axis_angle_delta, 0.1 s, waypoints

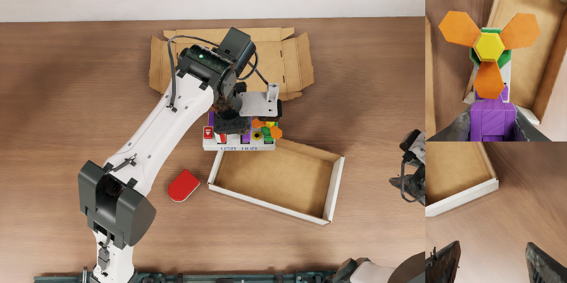R 229 -366 170, 33 37 -87, 73 -68 -1, 58. L 334 -30 191, -3 -37 -93, -100 4 2, 30. Camera 33 30 886, 35 1 -94, -1 -100 -1

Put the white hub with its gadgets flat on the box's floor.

right position: 0.0 0.0 0.0; rotation: -0.47 -0.07 0.88 0.4; gripper: 5.7
left position: -0.9 -4.1 0.5; rotation: -0.27 -0.10 -0.96 8.0; gripper: 0.0
